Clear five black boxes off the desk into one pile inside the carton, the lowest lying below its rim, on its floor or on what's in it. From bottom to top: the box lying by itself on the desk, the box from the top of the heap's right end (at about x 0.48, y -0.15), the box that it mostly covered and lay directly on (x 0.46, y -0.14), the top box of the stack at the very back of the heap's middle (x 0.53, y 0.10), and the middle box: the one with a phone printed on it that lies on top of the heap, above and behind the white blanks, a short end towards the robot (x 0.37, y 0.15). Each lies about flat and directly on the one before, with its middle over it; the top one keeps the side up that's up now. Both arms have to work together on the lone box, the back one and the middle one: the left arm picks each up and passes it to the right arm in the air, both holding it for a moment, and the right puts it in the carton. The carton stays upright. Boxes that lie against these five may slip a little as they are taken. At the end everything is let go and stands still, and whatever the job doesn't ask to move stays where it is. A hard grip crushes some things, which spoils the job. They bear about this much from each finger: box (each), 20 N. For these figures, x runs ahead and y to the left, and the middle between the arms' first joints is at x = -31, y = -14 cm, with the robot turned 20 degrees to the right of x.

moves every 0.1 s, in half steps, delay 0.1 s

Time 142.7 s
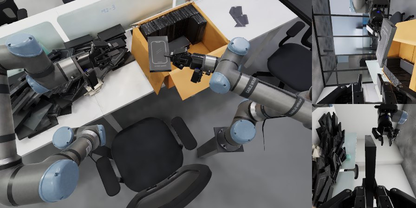C568 R508664381403499525502400503016 L460639371579514559489599492034

R497576693475560474500
R511600735470576467500
R514584692477562473500
R534600708477570468500
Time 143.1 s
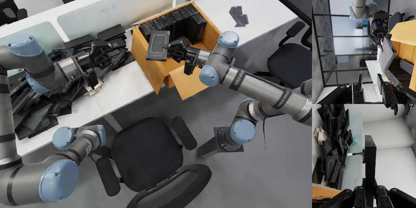C568 R507673404413513548492401514016 L460640371579514559489599491034

R557612720479578466500
R584628738478588459500
R573604688484572468500
R593608684487574464500
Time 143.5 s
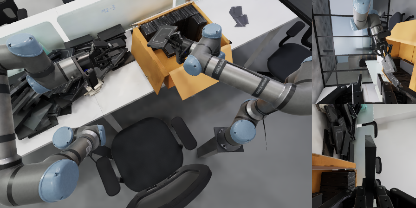C568 R514687430435530570485405527016 L461640371579514559489599491034

R607604671490574463500
R620602666491576460500
R625594651494572461500
R613578623496562467500
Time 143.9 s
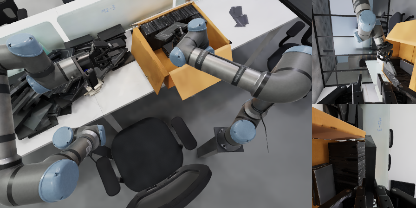C568 R527699451465541584480409536016 L461640371579514559489599491034

R589558590498546475500
R560536557499530483500
R534520533500518489500
R518510516499508494500
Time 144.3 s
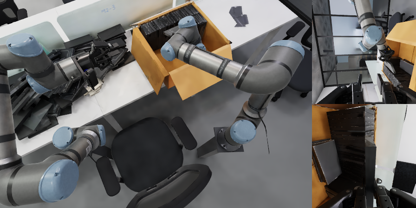C568 R537706461485545588478412541016 L461640371579514559489599491034

R508504508
R503502503
hold
hold
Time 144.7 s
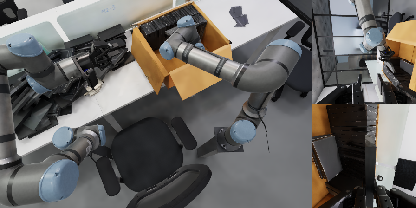C568 R538706462487545588477412542016 L460640371579514559489599491034

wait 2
R494514511497500499500
R484552533489500494500
R472606565477500486500
R466666593465500480500
R470710607455500478500
R480724605454500479500
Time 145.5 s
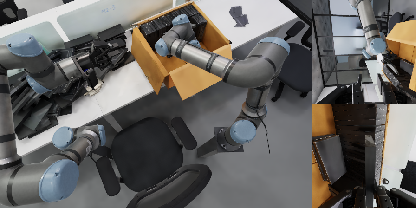C568 R534720470490555583472418550016 L460640371579514559489599491034

R490694583460500483500
R498640555473500488500
R500586530483500492500
R500546515491500495500
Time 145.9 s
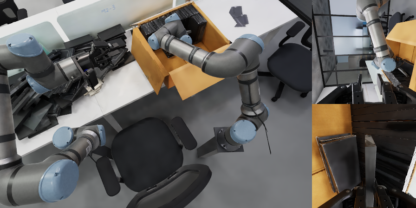C568 R533742480495567574466429562016 L460640371579514559489599491034

R501522506
R499510503
R500506500
hold
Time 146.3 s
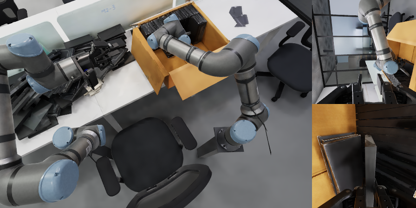C568 R533744481496568573466431563016 L460640371579514559489599491034

hold
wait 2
R499508503
R496516506
R494526511
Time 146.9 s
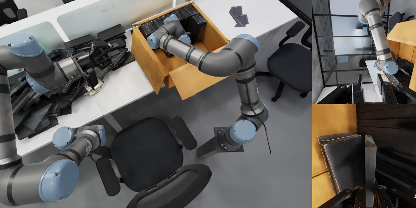C568 R533745481496569573466431563016 L460640371579514559489599491034

R493532514
R494526511
R495516509
R498508505500500500526
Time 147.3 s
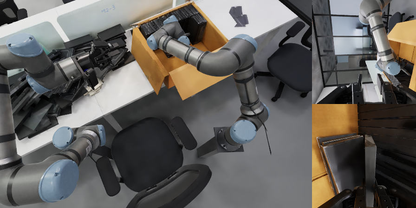C568 R533748482496569573465431563016 L460640371579514559489599491034

R499504503500500500526
R499500503500500500526
R499500503501500502526
R503506492501500502510
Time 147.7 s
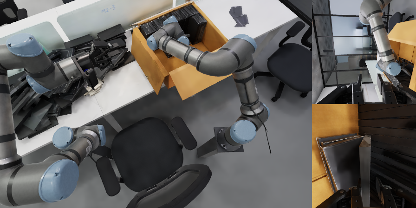C568 R532749482496569573466431563043 L460640371579514559489599491034

R508514483
R510514483
R512514477
R512518473
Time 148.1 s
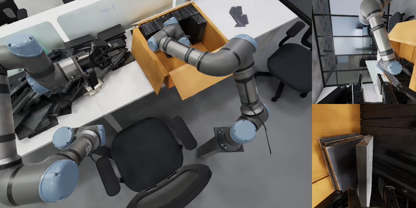C568 R533751481495569573466431563043 L460640371579514559489599491034

R515520469
R518522466
R519524463
R519524463
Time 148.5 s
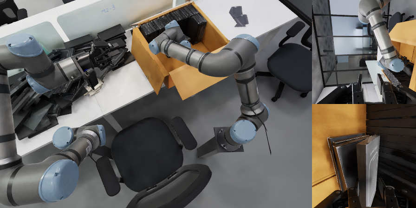C568 R535754477495569573466431563043 L460640371579514559489599491034

R517522464
R518520466
R516510471
R513502475
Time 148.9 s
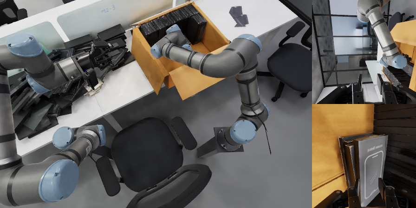C568 R537757473495569573466431563043 L460640371579514559489599491034

R511462469
R510426463
R497382458
R484350454
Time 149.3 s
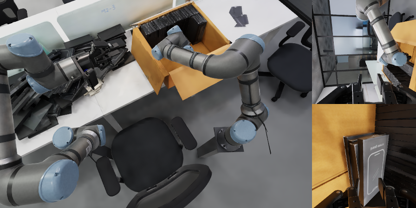C568 R538752470495569573466430563043 L460640371579514559489599491034

R464336444504494505500
R466368456504494505500
R453368446508490509500
R437376431516484517500
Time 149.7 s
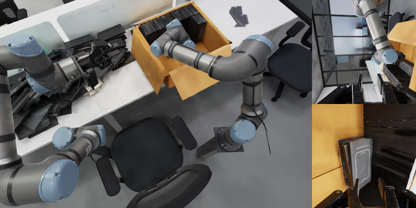C568 R535734464493568573466429562043 L460640371579514559489599491034

R420374413523478523500
R406376395528472529500
R425406413524476525500
R421408408526474526500
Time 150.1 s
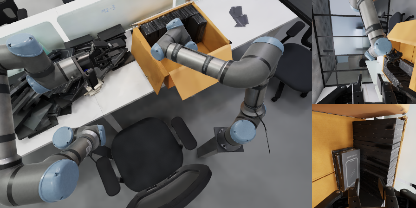C568 R525720454479559578468421552043 L460640371579514559489599491034

R416406403527472527500
R405398393531470530500
R397390384532468534500
R421414408525474528500
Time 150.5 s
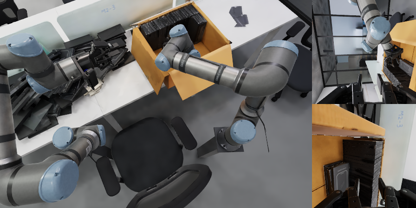C568 R514709443464547581472412538043 L460640371579514559489599491034

R419410404527474527500
R416408402528472529500
R406398390531470532500
R398390381532466534494
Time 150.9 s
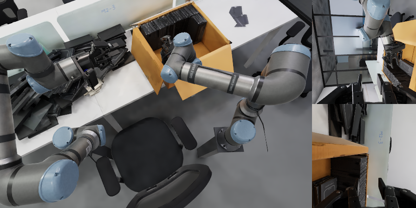C568 R503697431450532580480405525043 L460640371579514559489599491034

R422414405525474526494
R421412404527472527494
R417408399528472529490
R406398390531468532500
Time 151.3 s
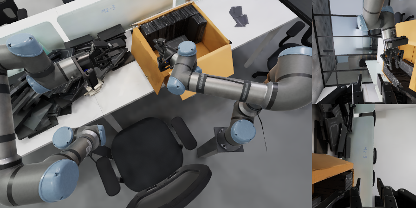C568 R493686419437515576490401511036 L460640371579514559489599491034

R426418410524476525500
R449442437516482517500
R472466462508490509500
R487484480504494505500
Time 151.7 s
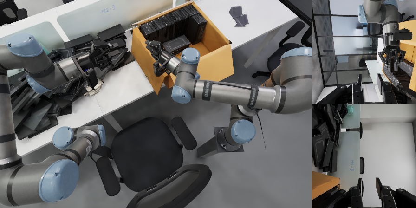C568 R484677409429502570499400501033 L460640371579514559489599491034

R495492489
R499496494
hold
hold
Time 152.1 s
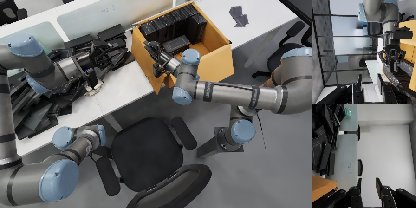C568 R483676408428500569500400500033 L460640371579514559489599491034

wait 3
L498506505
L492516521498494501500
L481536547498488501500
L467560580495478502500
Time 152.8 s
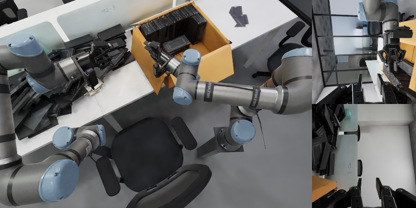C568 R484676408428500569500400500033 L460641372578514560489599491034

L451586609493470503500
L437612635491460504500
L421634654491452504500
L404656666491444504500
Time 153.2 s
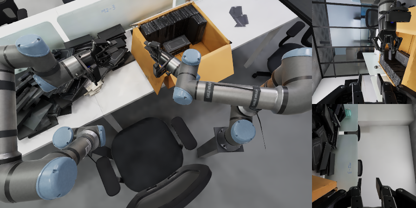C568 R484676408428500569500400500033 L454651386569517570489599487034

L391674670490438502500
L412638628492452501500
L402648621492448501500
L393658614494442501500
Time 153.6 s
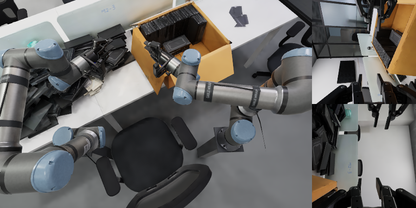C568 R484676408428501569500400500033 L442670405551521583491598481034

L374678612494434501500
L359694601496426500500
L349700579497422499500
L341698552499420498500
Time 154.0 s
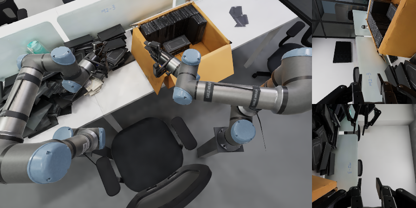C568 R484676408428500569500400500033 L426691419526523594497597477034

L340692524501420497500
L343680494503422497500
L347666469505426496500
L355650448507430497500
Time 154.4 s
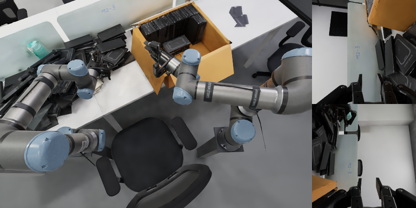C568 R484676408428500569500400500033 L407714422494522597506597478034

L366634432507434497500
L379616422507440497500
L394598417507446497500
L411580421507454497500
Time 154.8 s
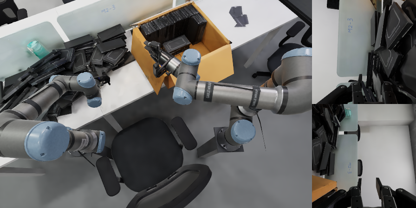C568 R484676408428500569500400500033 L391729414468519593512598484034

L428562431505464498500
L451544447504474498500
L470528465502484499500
L482518479502492499500
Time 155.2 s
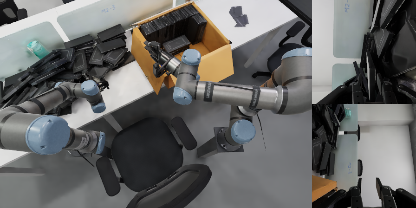C568 R484676408428500569500400500033 L383736406455517588515598488034

L493510488
L497506493
L498504496
hold
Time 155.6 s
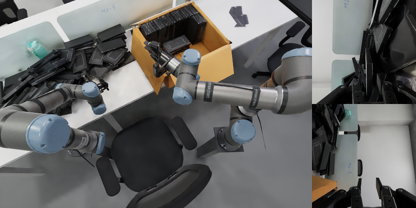C568 R484676408428500569500400500033 L382737405454517587515598489034

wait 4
L489506524
L467516569
L452522591
L456518580
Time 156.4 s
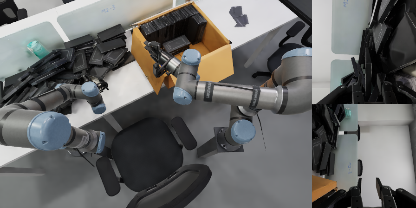C568 R484676408428500569500400500033 L380739409454517587516598489034

L468512557
L481506532
L490502517
L495500509
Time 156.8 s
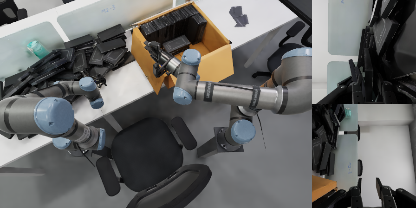C568 R484676408428500569500400500033 L376740416454517587516598489034

L498498505
hold
hold
hold
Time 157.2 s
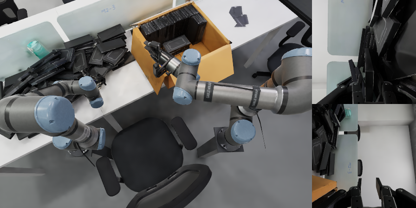C568 R484676408428500569500400500033 L375740416454517587516598489034

hold
L502500499500500500479
L502500499500500500479
L502500499500500500479
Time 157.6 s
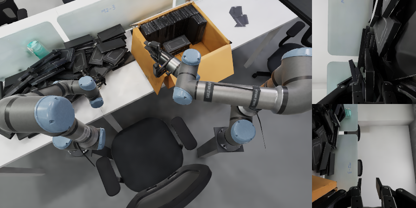C568 R484676408428500569500400500033 L375740416454517587515598489034

hold
L500500500500500500488
hold
hold
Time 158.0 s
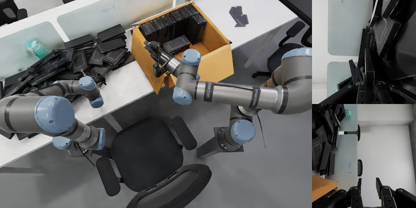C568 R484676408428500569500400500033 L376740416454517587515598489014

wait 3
L510496498
L523492497
L526490495
L534488494
L539486494
L536488493
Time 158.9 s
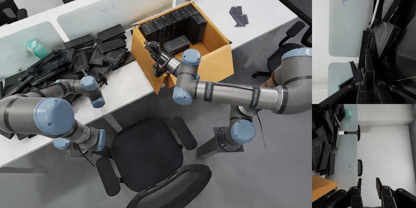C568 R484676408428500569500400500033 L379739416454517587515598489014

L539486494
L541484493
L537486495
L560462493
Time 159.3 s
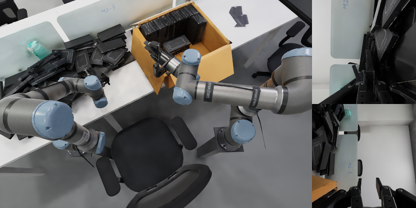C568 R484676408428500569500400500033 L384737415454517587515598489014

L583438494
L609410496
L627390497502504499500
L639380494503516501500
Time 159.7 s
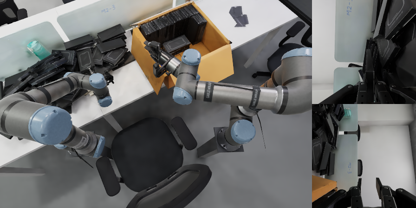C568 R484676408428500569500400500033 L394729415454517587515598489014

L611404493503516501500
L613402490505528502500
L610408487508540503500
L614408485510550502500
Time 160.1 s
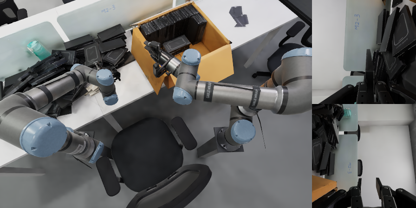C568 R484676408428500569500400500033 L408717414462516591514598489014

L617408484511560504500
L618408481511564504500
L619410478511566506500
L619410478511568506500
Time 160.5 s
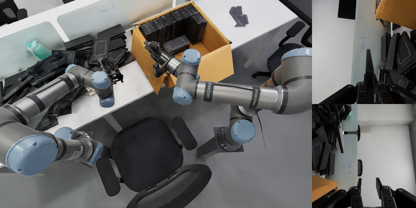C568 R484676408428500569500400500033 L423706413485511598510599490014

L619410477511568506500
L619412477511568506500
L619412477511568504500
L619412477511568504500
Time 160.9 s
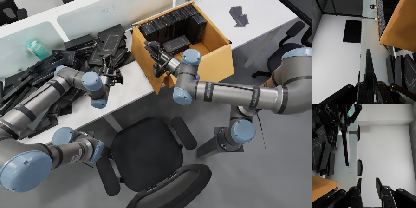C568 R484676408428500569500400500033 L437695411514507599505600492014

L619408477512568503500
L616408476512568503500
L616408476513568505500
L616408476513568505500
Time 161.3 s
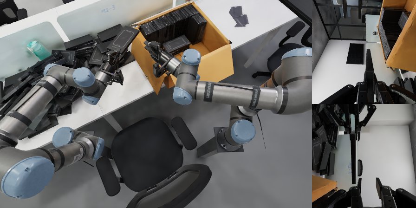C568 R484676408428500569500400500033 L452685408541503591502600496014

L587430479509552505500
L559452485506534504500
L531474491503520501500
L515488495503510501500
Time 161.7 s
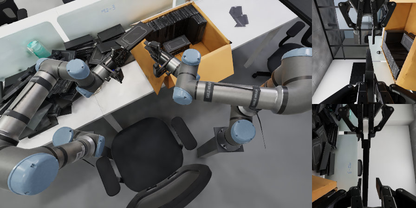C568 R484676408428500569500400500033 L462677406559500581500600499014

L506494499
hold
hold
hold
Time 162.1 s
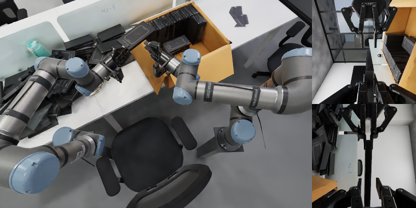C568 R484676408428500569500400500033 L463676406561500579500600500014

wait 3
R479500518499500503500
R444498551498500505500
R426498570497498508500
R435498561497498508500
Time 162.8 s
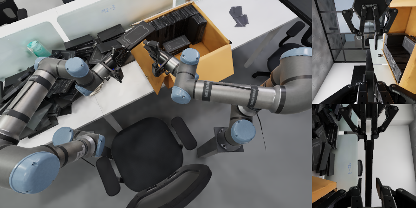C568 R480676411428500569501400501033 L462676406561500580500600500014

R454500544498498505500
R474500526
R487500515
R492498508
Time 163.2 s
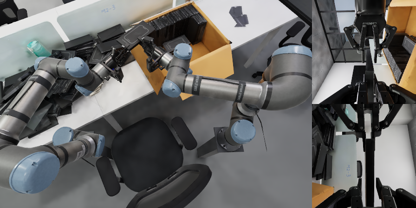C568 R475676416427499569503400502033 L462676406561500580500600500014

R495498504
hold
hold
hold
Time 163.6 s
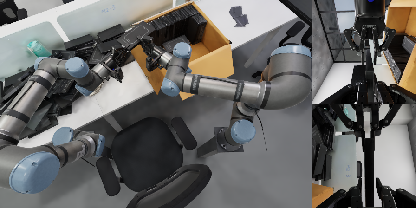C568 R474676417427499569503400502033 L463676406561500580500600500014

R502500499500500500483
R502500499500500500483
R502500499500500500483
hold
